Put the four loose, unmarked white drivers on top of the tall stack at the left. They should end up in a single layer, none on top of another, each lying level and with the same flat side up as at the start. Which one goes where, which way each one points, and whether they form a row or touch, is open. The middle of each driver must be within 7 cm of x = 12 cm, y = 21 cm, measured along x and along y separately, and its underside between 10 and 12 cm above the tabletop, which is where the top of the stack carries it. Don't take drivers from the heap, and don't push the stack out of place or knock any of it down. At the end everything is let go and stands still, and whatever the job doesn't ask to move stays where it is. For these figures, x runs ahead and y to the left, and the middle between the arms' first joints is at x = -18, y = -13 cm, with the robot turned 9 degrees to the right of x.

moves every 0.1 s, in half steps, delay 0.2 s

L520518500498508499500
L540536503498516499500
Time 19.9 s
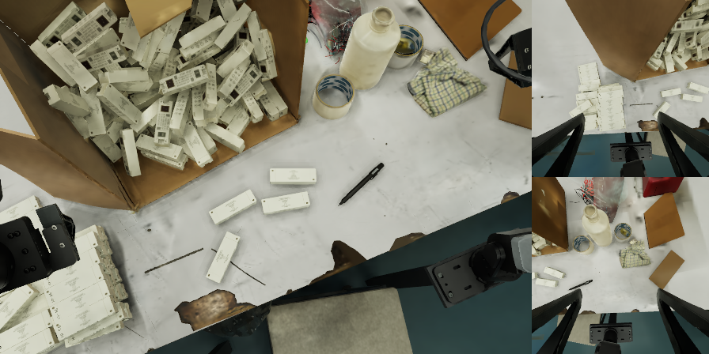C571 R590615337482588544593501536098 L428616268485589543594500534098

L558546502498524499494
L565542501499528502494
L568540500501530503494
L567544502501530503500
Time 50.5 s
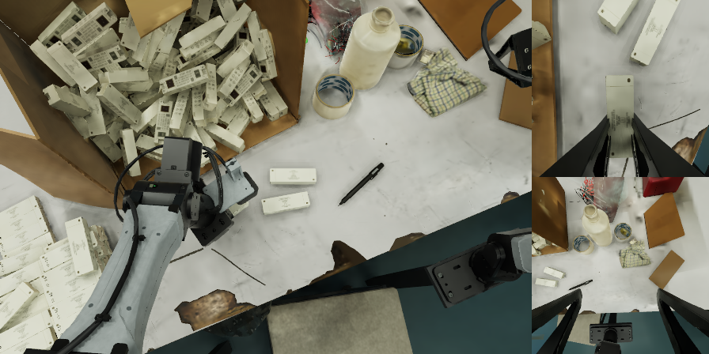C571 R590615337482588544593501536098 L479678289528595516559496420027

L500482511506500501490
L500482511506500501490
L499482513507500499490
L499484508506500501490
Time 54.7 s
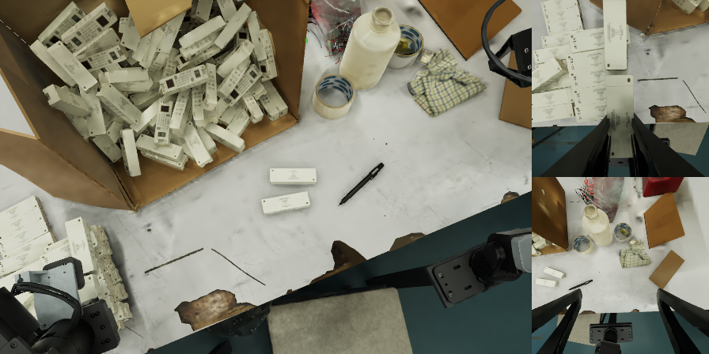C571 R590615337482588544593501536098 L436655247487593534594501535027

L502532495494496493490
L504528495494498495490
L504526495494498495490
L504524495494498495490
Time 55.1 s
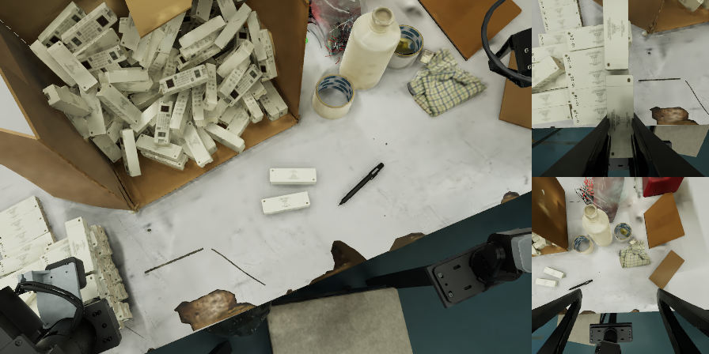C571 R590615337482588544593501536098 L435657247486593534593501536027

L504524495495498496490
L504524495495498496490
L503518497495500496490
L501510498
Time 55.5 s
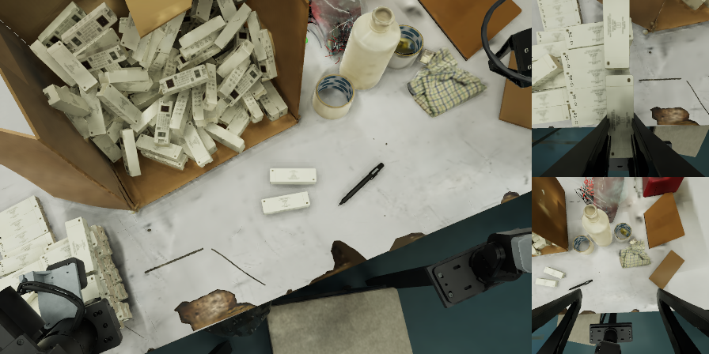C571 R590615337482588544593501536098 L436659246487594533593500537027

L500506500
L500504500
hold
hold
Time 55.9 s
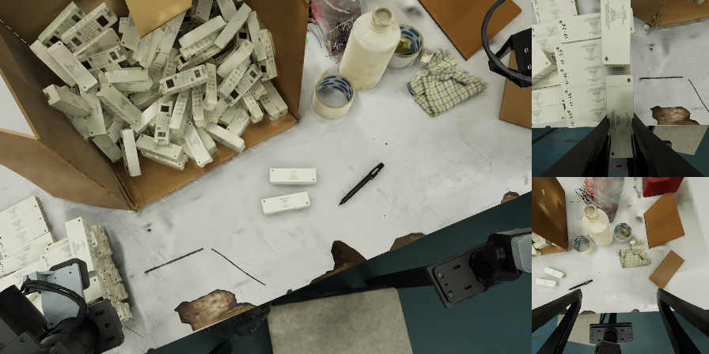C571 R590615337482588544593501536098 L436659246488594532593499537027

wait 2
L500500500500500500519
L500500500500500500519
L500500500500500500513
hold
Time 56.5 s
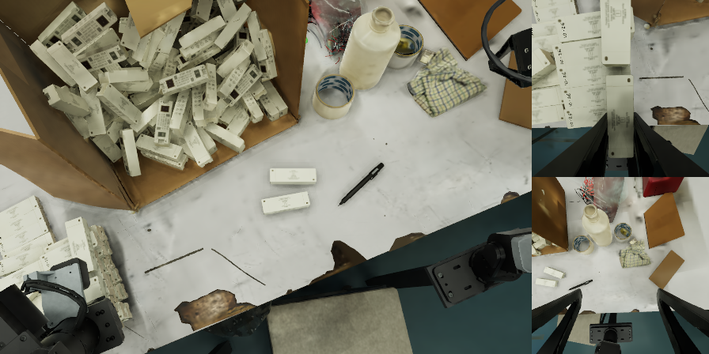C571 R590615337482588544593501536098 L436660246488594531593499537038

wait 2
L500482500
L500462500
L499442502
L492428507505500504500
